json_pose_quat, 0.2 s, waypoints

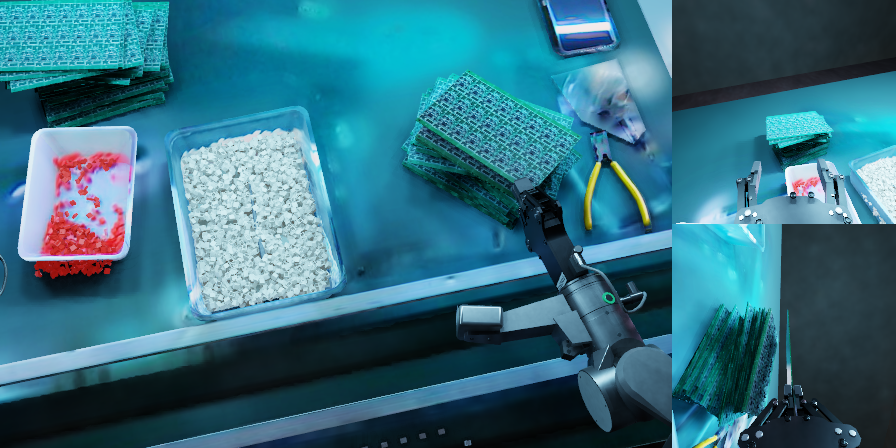R 464 -276 175, 98 13 -18, 18 2 98, 3. L 572 346 286, 94 -24 -24, -25 -97 -3, 70. Camera 162 5 982, 34 -7 -94, -19 -98 0
{"right": {"position": [0.464, -0.276, 0.175], "rotation": [0.422, 0.508, 0.576, 0.481], "gripper": 0.003}, "left": {"position": [0.572, 0.346, 0.286], "rotation": [0.065, 0.781, -0.110, 0.612], "gripper": 0.070}}

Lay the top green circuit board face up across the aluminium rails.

{"right": {"position": [0.464, -0.275, 0.184], "rotation": [0.425, 0.504, 0.577, 0.483], "gripper": 0.000}}
